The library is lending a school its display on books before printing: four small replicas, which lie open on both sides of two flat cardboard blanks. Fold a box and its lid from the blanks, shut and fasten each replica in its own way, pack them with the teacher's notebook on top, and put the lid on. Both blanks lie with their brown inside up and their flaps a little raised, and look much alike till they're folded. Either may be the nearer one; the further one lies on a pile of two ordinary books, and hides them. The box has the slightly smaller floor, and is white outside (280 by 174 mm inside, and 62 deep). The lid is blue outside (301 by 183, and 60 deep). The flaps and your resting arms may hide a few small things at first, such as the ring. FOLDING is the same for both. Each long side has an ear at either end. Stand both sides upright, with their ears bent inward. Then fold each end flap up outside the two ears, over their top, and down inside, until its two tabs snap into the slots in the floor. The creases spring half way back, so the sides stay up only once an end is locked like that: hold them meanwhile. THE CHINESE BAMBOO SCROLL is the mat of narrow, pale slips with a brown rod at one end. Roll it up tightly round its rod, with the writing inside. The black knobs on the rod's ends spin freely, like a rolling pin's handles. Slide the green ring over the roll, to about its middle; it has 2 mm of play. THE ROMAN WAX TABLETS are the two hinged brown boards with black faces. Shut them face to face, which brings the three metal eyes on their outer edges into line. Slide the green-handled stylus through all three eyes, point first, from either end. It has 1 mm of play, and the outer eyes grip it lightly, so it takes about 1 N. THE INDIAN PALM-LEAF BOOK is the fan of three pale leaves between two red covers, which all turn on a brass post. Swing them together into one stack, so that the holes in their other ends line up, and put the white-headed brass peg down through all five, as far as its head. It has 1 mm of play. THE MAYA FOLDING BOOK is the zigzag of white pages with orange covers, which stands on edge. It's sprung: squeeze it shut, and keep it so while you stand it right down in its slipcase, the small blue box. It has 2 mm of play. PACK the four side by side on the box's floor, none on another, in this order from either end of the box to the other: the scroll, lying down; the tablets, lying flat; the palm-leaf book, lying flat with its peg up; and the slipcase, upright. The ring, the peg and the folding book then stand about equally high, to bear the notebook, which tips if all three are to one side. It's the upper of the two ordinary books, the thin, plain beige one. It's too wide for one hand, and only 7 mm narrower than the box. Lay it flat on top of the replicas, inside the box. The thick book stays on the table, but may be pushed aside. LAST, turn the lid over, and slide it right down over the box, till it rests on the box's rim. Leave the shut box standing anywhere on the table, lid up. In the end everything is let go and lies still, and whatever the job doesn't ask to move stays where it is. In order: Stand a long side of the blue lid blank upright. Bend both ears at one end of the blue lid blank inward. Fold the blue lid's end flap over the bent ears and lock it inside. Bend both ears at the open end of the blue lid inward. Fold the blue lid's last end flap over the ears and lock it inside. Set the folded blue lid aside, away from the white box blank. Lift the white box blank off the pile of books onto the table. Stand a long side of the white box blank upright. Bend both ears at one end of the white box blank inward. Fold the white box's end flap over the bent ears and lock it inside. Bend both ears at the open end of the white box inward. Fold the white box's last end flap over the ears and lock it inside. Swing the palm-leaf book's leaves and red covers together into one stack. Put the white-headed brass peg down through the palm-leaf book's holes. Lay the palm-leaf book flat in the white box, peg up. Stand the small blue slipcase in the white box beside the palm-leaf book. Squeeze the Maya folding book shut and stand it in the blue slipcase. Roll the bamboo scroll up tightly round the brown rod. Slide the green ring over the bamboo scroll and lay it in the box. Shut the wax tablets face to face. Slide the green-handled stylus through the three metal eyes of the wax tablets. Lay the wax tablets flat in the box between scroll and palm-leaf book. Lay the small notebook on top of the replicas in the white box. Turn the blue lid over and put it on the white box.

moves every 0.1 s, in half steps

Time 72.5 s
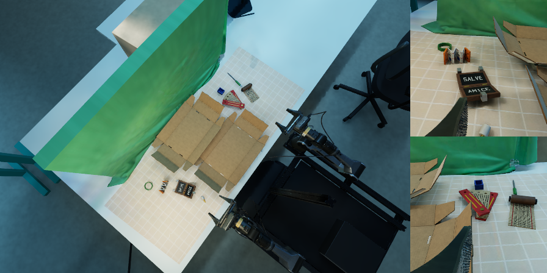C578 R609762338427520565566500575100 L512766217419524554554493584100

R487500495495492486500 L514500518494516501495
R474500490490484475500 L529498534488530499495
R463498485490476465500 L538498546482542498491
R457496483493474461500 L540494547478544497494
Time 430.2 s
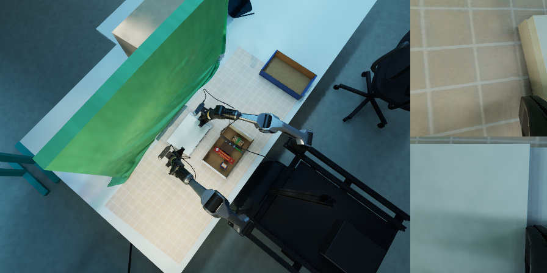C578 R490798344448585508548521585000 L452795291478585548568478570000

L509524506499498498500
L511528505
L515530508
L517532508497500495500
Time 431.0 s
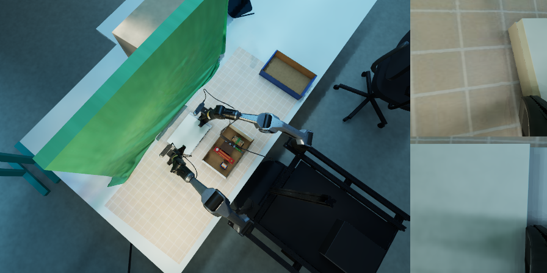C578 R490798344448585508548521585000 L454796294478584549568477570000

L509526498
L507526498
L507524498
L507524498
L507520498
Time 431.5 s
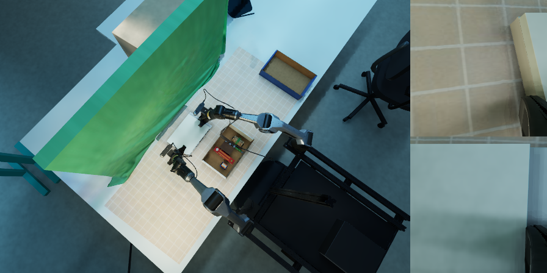C578 R490798344448585508548521585000 L455798294479585548568478570000

L505512497
L502506499
L502504499
L502504499
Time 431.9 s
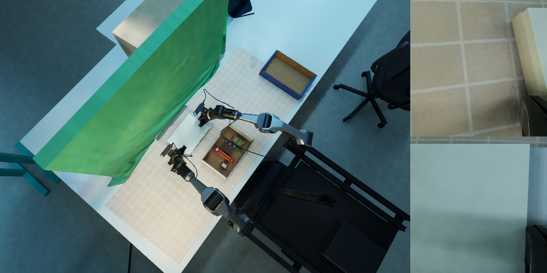C578 R490798344448585508548521585000 L455799294479585548568478570000

hold
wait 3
L500494500
L500490502
L500490502
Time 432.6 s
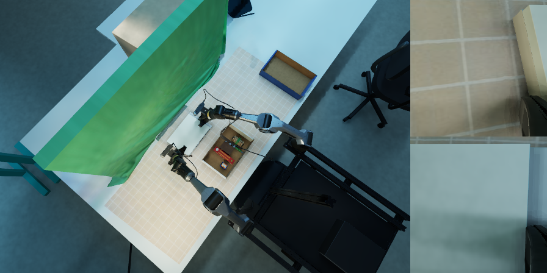C578 R490798344448585508548521585000 L455799294479586547568478570000

L501490502
L504490507
L507490512
R497500495 L511490515
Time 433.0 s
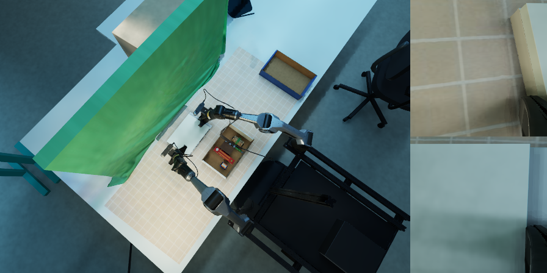C578 R490798344448585508548521585000 L456800295479586547568478570000

R494500492 L510490517
R493500494 L507490514
R492500492 L508488516
R489500487 L511488521
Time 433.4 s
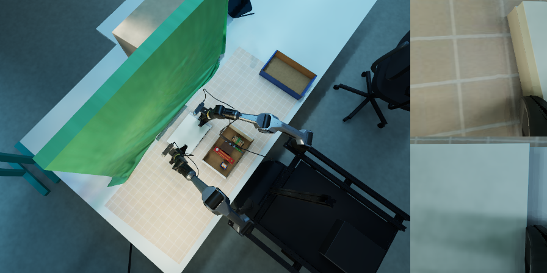C578 R490798344449586507548521585000 L457800295479586546567479571000

R489500487 L511488521
R488500489 L509488521
R488500489 L509488521
R488500489 L511488521
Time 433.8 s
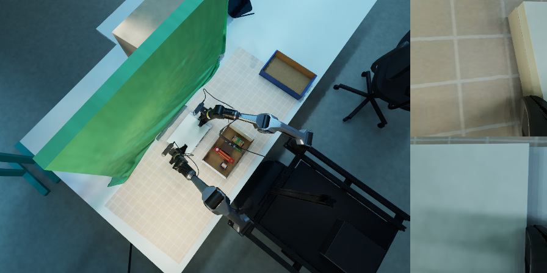C578 R490798344450586507549521585000 L456800295478586546567479571000

R489500487 L512490519
R489500487 L512488519
R488500489 L512490519
R490500489 L510490517
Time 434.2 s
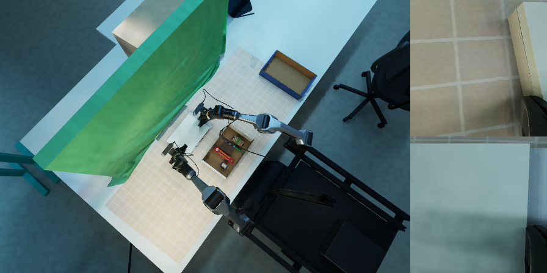C578 R490798344450586508549520585000 L456799295478586546567479571000

R492500490 L511492515
R492500490 L511492513
R495500488 L512494511
R495500488 L514496512
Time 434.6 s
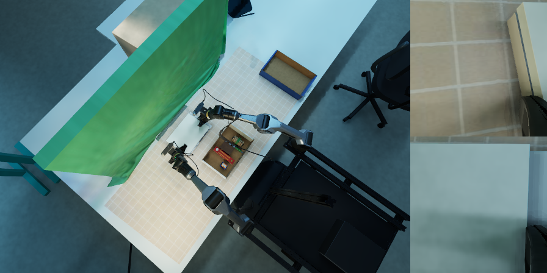C578 R489798344449586509549520585000 L456799296478586546567479571000

R495500488 L514496512
R496500489 L514496512
R496500489 L512496509
R496500489 L512496509
R496500489 L512496509
R496500489 L512496509
R496500489 L512496509
R496500489 L512496509
R498484491 L510482509
R499470494 L509466506
R502452492 L513450505
R504436491 L516438502
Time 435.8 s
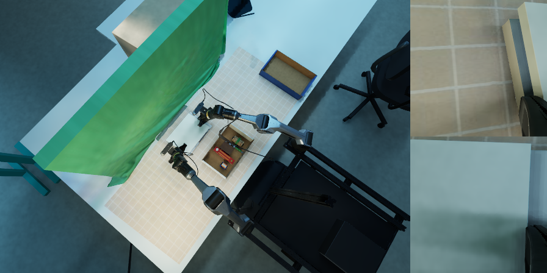C578 R490798344451587509549519585000 L456795296478586546567478571000

R512418486 L521432497
R514400485499500506500 L527430492
R521388480498498508500 L533434483499500498500
R526380475500498510500 L541440477
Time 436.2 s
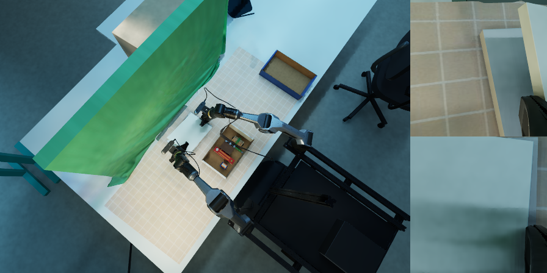C578 R495793343456589508551518584000 L460783297478585548568478570000

R538386468500498510500 L553456469495500495500
R545394466499498512500 L561472461494498492500
R550404463497498512500 L566482456494498492500
R551408461497498514500 L568486455494498492500
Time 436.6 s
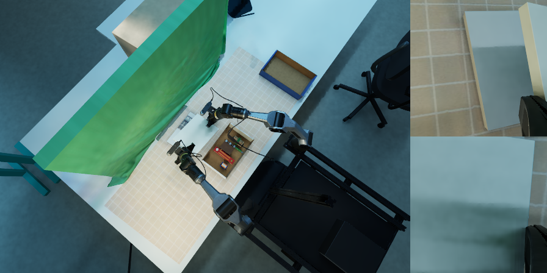C578 R506786339459591506552517584000 L470777293481587546568478570000

R555416460497498514500 L570492455494498492500
R555422460497498514500 L570494455493498494500
R557430458497498514500 L570500455495498495500
R557436458497500514500 L570504457495498495500
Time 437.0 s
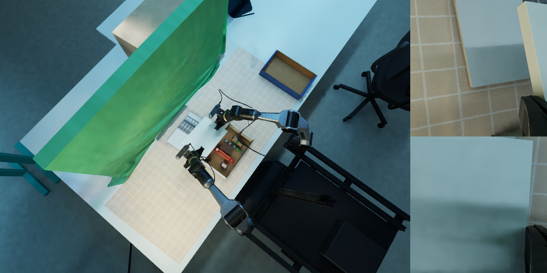C578 R518783334461592505552518584000 L483775287485589543568478570000

R557440458497500514500 L566506458497496495500
R555444460497500514500 L563506460497496497500
R552446461497500512500 L563504462499496498500
R552446463495500511500 L560504463499496498500
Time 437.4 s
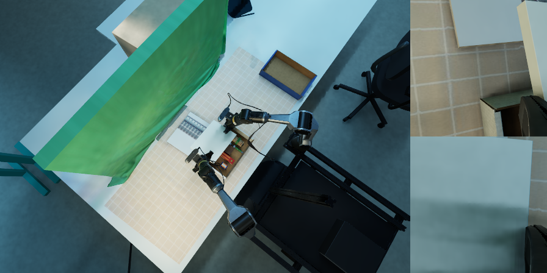C578 R531783328464593503552518583000 L496776281488591540568478570000

R550448465495500513500 L555504466
R547450466495500513500 L553504467500496498500
R543454467497500514500 L549504468500496498500
R538456470497500514500 L544504471
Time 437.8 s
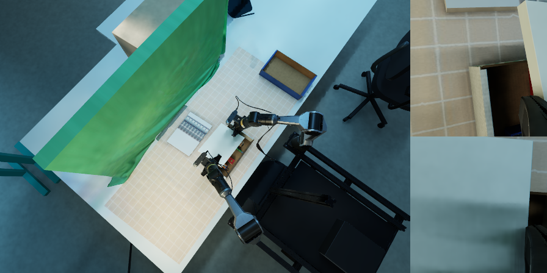C578 R542782323466594501553518583000 L507776276490592539567477571000

R517454479499502514500 L525502481500496500500
R510456484499502514500 L518504484
R508456485498502516500 L516504485
R508458485498500516500 L516506485
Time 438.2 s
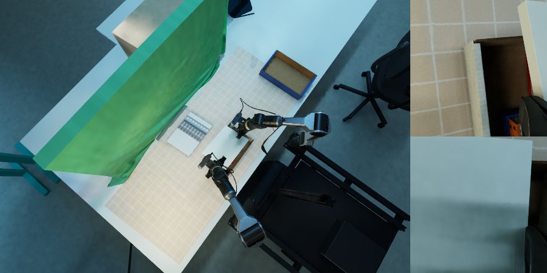C578 R548782320467594500553518583000 L513777273491592537567478571000

R503460488498500516500 L511504488504496501500
R498460491498502516500 L504504491
R496460493500502516500 L501504494504496501500
R493460494500502516500 L499502496504496501500
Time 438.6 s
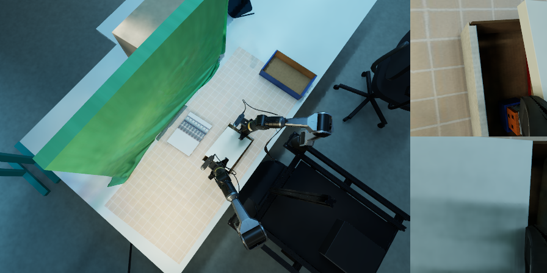C578 R552783319467594500553519582000 L516778271492593536567478571000

R491462494500502516500 L497504495503496503500
R491464496500500516500 L499506496505496503500
R489466495500500516500 L497508495505496503500
R486462499500500516500 L492504500505496503500
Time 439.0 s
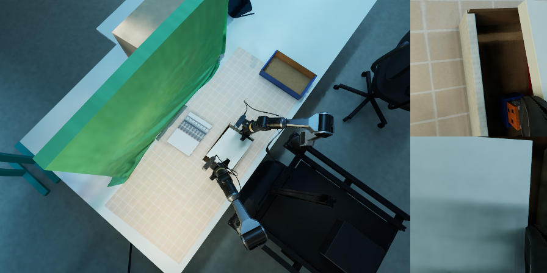C578 R554784318468595499554519582000 L518780270493593536567478571000

R481458502500500516500 L487500501505494503500
R479456501500500516500 L485496503505494503500
R479456501500500516500 L485496503505496503500
R477456501500500516500 L485496503507496504500
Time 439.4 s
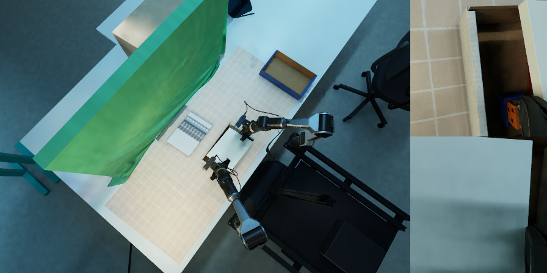C578 R554784317467595499553519582000 L518780270493593535566478572000

R477456501500500516500 L485496503507496504500
R479462501501500515500 L487496503505498503500
R481466502501500513500 L487496503505498503500
R483470502500500510500 L489496504
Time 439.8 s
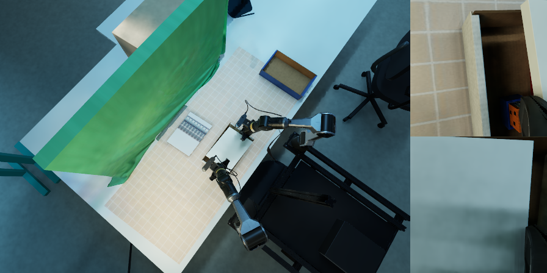C578 R553781317464593500553521582000 L517780270491593537566478572000

R487480503500500508500 L493498502
R489488502 L497498503
R491490502
R491490502
R492490500
R492490500
R494490501
R494490501
R492490500
R492492500
R494492501
R494492501
R492492500
R495494497 L505502497502498500500
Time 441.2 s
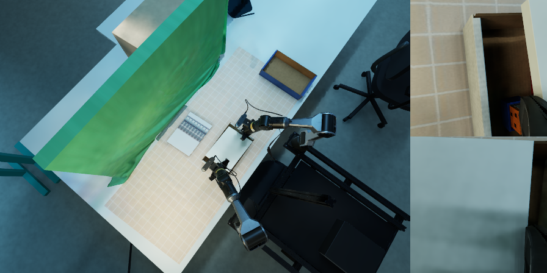C578 R552780318462593500552521583000 L517780270491592537565478572000

R496496493499498504500 L510508492502496500500
R498498489499496504500 L513510489502494500500
R501502486 L515512487502494500500
R501512488 L510516494
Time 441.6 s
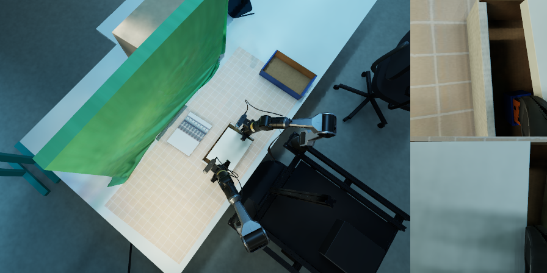C578 R552780317461592499550522583000 L519782268490593536563478574000

R500518490 L504518499
R500524492 L501518504
R501528494 L498520508
R501534494 L498524508
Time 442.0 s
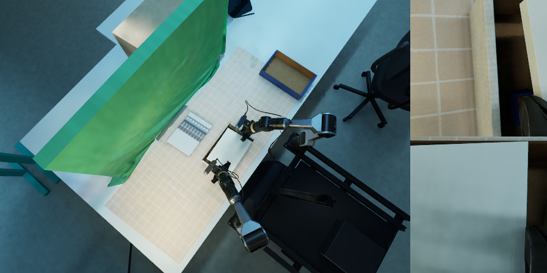C578 R551782317459591499550523584000 L519785267489592537563478574000

R504536493 L500526508
R504530493 L500520508
R503522495 L500512508
R501518494 L498508510
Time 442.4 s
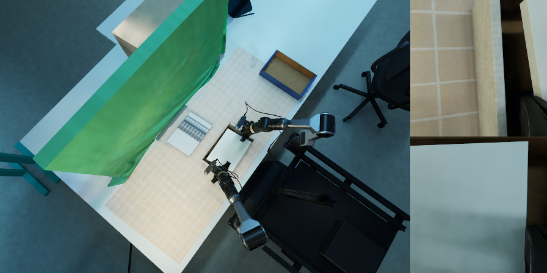C578 R551785317459591499550523584000 L519787267489592537563478574000

R498516500 L493506513
R493514502 L490504518
R491512502 L488500518
R488506505500500498500 L483496521
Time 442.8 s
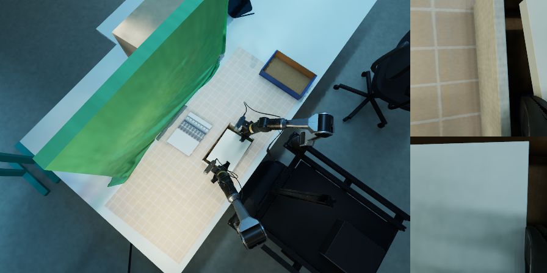C578 R551786317460592499550523584000 L519789267490593536563478574000

R484504508 L480494524505500503500
R486504507 L482494522505500503500
R493504504 L489494520
R496504501 L491492519
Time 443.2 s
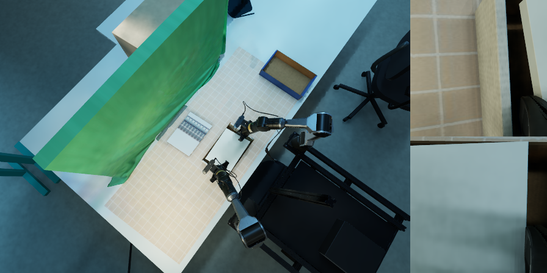C578 R549786318460592499549523584000 L518789268490593536563479574000

R498504501 L492492517
R498504501 L492492517
R498504501 L492492517
R498504501 L492492517
R498504501 L492492517
R498504501 L492492517
R498504501 L492492517
R498504501 L492492517
R498504501 L492492517
R498504501 L492492517505500503500
R498504501 L492492517
R498506501 L489492520
R498508500 L487492521
R498510500 L484490523
R498512500 L482490522
R498510500 L487490521
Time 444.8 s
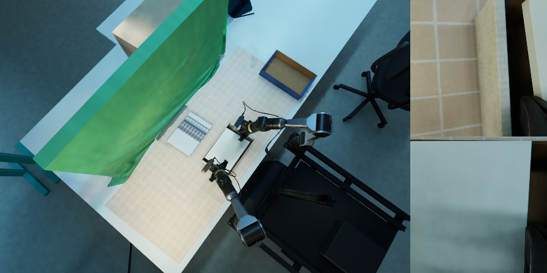C578 R549787318460592499549522584000 L516789269489593536563478575000

R498508500 L491492519
R498508500 L494494515
R498508500 L494494515
R499508498 L494494515
R498508500 L494494515
R498508500 L494494515
R498508500 L494494515
R499508498 L494494515
R498508500 L494494515
R498508500 L494494515
R498508500 L494494515
R498508500 L494494515
R500510498501500502500 L494496515505500503500
R500512498502500507500 L495498513508500508500
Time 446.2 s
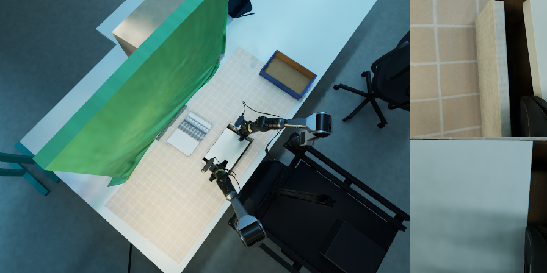C578 R549787318460592499549522584000 L516789269489593536563478575000

R500512498506500510500 L495502513510500511500
R501510496506500510500 L497504512511500513500
R501506494506500510500 L498504508512500511500
R501504494506500510500 L500502508510502511500
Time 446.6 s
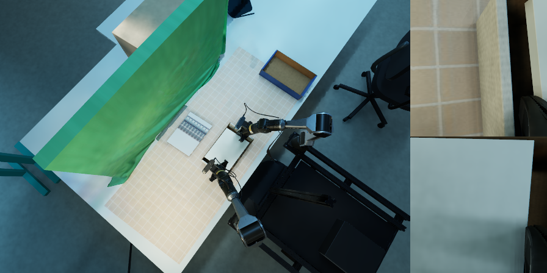C578 R550790318455589502548523585000 L516791270484590540563478574000

R501506494506500508500 L500500508510502511500
R501504496508500508500 L500498508509502513500
R499502496507498506500 L500496508508502510500
R501502496 L500492510506504508500
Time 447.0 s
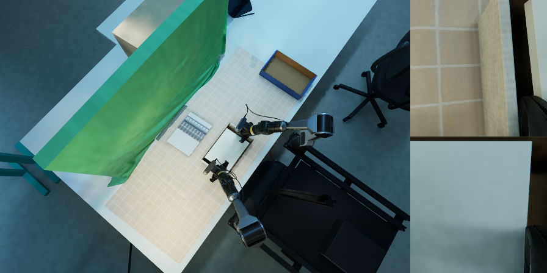C578 R550790318452587504548522585000 L516792269481589541563479574000

R504504501 L496492507507504506500
R505504503 L493492504505504505500
R509504506 L491492502505504505500
R510504509 L488494499505502503500
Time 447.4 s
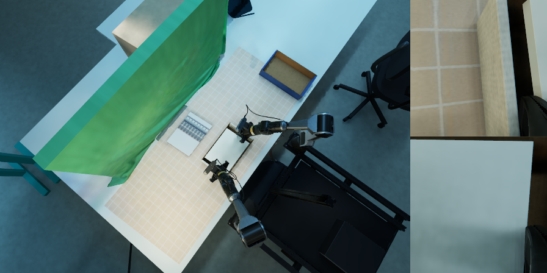C578 R550790317451587504547522586000 L516792269481589542565480573000

R512490511 L486480497
R513476513 L487466495
R516458518 L484448490
R519446523 L481438485
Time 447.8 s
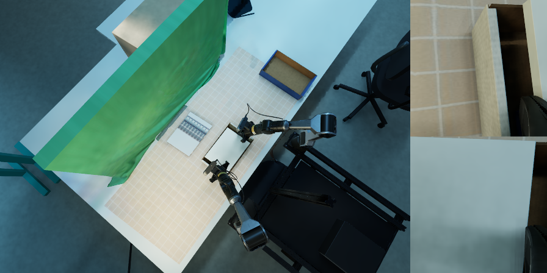C578 R550785317449586504545523586000 L516786269481587546566477572000

R522438528 L478432480
R526438531501502494500 L477434474
R528468527500504490500 L480462473492498500500
R531498526501504486500 L482490471490496500500
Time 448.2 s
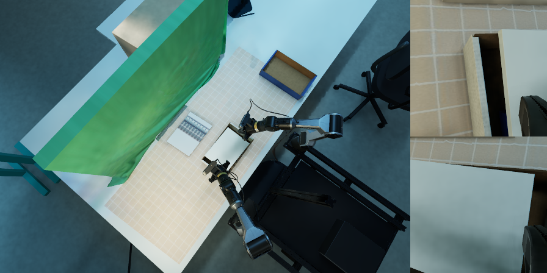C578 R549773318445584503543525586000 L515775270480585549567475570000

R529516523501504486500 L486508474490496500500
R529520525501504486500 L485512476490496498500
R527518525503504486500 L483512475490494498500
R527518525503504486500 L485510476490496500500
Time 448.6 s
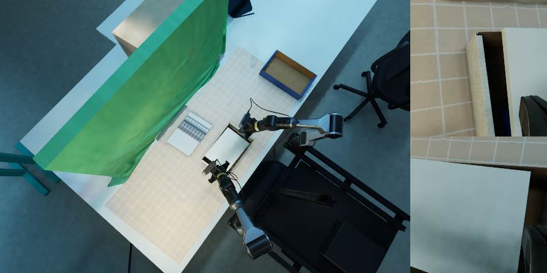C578 R550774319447585503545525586000 L514775269481586547567476570000

R522516518500504490500 L488508481492496500500
R515512514501502494500 L493506488
R511508507 L494504492
R508508502 L497502497
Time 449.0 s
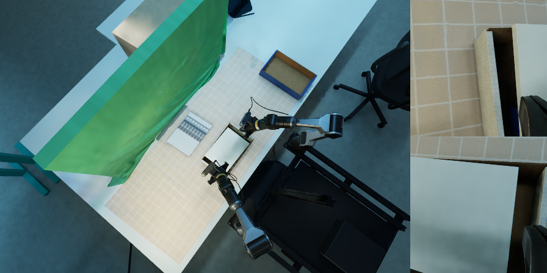C578 R552775321450586504547523585000 L513776267480587545566478572000

R504506501
R502502500
hold
hold
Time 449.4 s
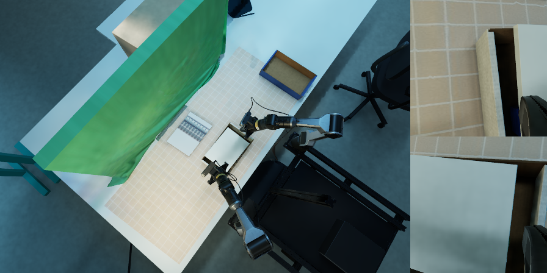C578 R553775321450587504547523585000 L513776267480587545566478572000

R476502507499502494500 L489502522497500495500
R452504513497502487500 L477502546492500492500
R430502518495504485500 L466504564488500491500
R423504521494506482500 L467508568484500488500
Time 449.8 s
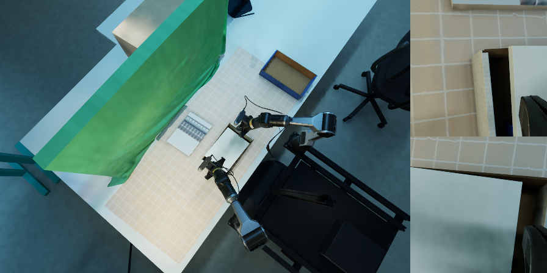C578 R545775323456590503548521585000 L508775274482589541565480573000

R423506521494506482500 L470510567484500488500
R425508523494506482500 L470510567485500486500
R427508522494506482500 L470512567485500486500
R427508522494508482500 L470512567485500486500
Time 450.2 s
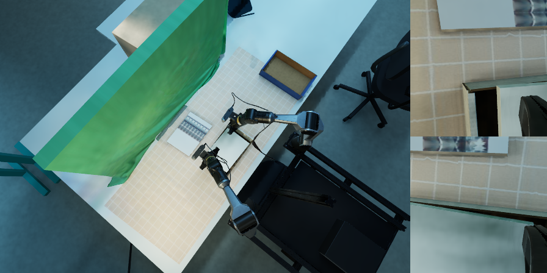C578 R533776326464593502552518584000 L502776286487593534565482574000

R438524518494508482500 L476528556483500486500
R447540516494506480500 L481542547483500486500
R469544511495504486500 L492546527488500489500
R486540507498504491500 L499544512494500492500
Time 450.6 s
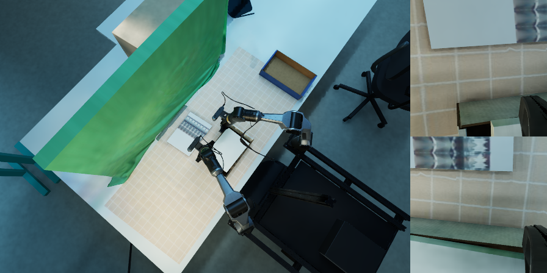C578 R525782329473596500555515582000 L498781293492596526564485575000

R495532503 L505536503499500494500
R494528501 L505532503
R494522501 L505528503
R494518499 L505522503
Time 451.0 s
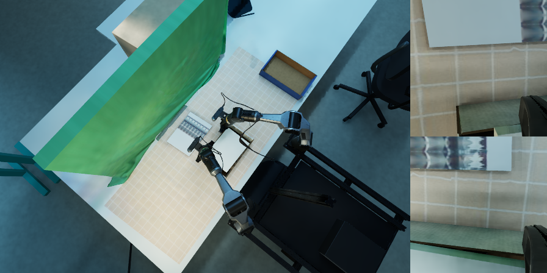C578 R525784329474597500556515582000 L498784293492596526563484576000

R499514496 L508516500
R504510493 L514514495
R507510489 L518514492
R505502487 L520508493
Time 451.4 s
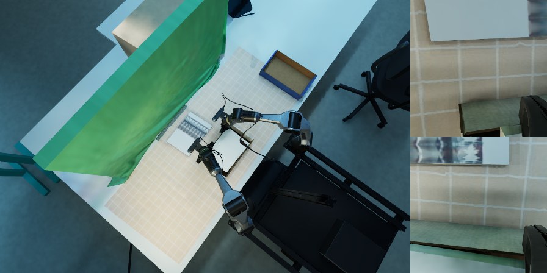C578 R527787329476597500556514581000 L499786292493597525563485576000

R503496486 L520500494
R503492486 L522498495
R504494484 L524498495
R504494482 L524500495
